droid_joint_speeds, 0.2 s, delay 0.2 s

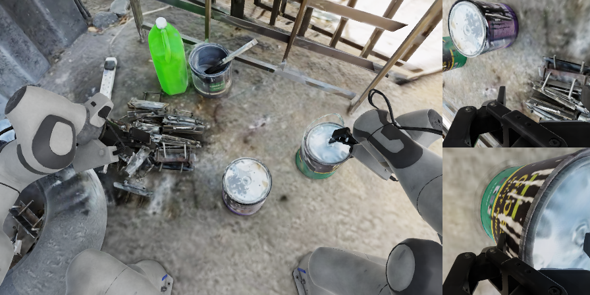R joints -14 -16 -7 -154 28 138 -11, 402 -393 176, 18 31 -93, 50 79 36, 88. L joints -32 -42 38 -146 -9 111 1, 363 256 333, 0 -54 -84, 1 84 -54, 87. Camera 37 50 1124, 38 -3 -93, -5 -100 1

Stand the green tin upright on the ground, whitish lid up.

[-0.12, 0.02, -0.12, -0.03, -0.05, -0.02, -0.19, 0.00, 0.00, 0.00, 0.00, 0.00, 0.00, 0.00, 0.00, 0.00]
